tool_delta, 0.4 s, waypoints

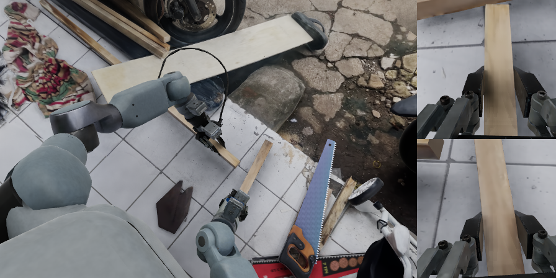R 110 1141 191, 31 80 51, 85 1 -53, 32. L 47 1131 357, 52 71 -48, -68 0 -74, 28. Camera 1188, 0 94 33, 100 0 0

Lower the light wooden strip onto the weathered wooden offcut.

R493446523500501498468 L500500500500500500472
